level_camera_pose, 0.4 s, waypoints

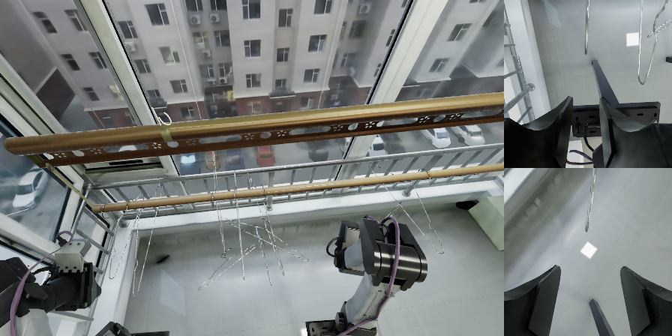R 372 905 334, 63 60 49, 68 -11 -73, 65. L -446 681 144, 1 85 53, 100 -1 -1, 29. Camera 859, -2 78 63, 100 3 0
R593726334563560549568489427065 L389670286501585553600499499029

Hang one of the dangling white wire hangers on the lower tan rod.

R596734336572547551559498419065 L389670286502585553600499499030
